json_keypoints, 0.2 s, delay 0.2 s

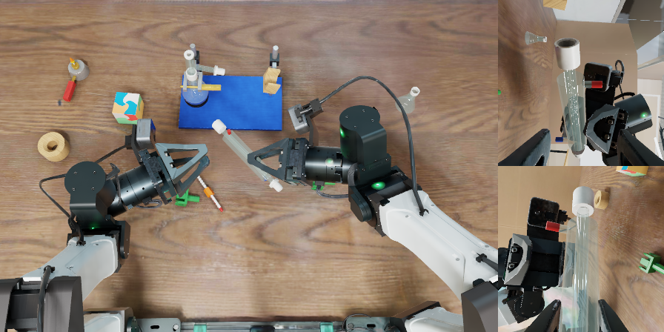R 283 14 201, 17 94 -28, 16 -31 -94, 24. L 287 105 207, 45 -89 -3, 6 0 100, 44. Camera 31 33 906, 32 -1 -95, -1 -100 1
{"right": {"points": [263.0, -99.4, 235.0, 279.8, 20.8, 222.0, 286.9, 7.2, 180.6]}, "left": {"points": [233.1, 211.7, 210.5, 289.4, 104.6, 238.8, 285.6, 104.9, 175.0]}}

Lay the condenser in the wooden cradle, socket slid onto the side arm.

{"right": {"points": [264.4, -96.8, 242.3, 281.8, 20.6, 222.0, 284.6, 15.2, 203.0]}, "left": {"points": [239.4, 196.1, 210.8, 294.4, 88.8, 240.4, 289.2, 87.6, 176.7]}}
